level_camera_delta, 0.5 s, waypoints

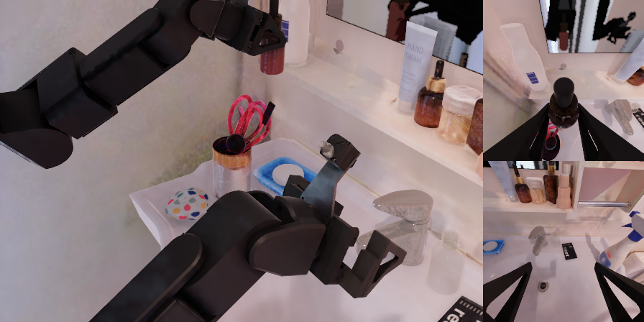R 138 404 506, 78 39 48, 53 -3 -85, 99. L 51 317 910, 75 44 49, 55 1 -84, 40. Camera 636, 0 52 85, 100 0 0

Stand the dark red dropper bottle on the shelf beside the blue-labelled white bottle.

R500498501 L559500538499500500460
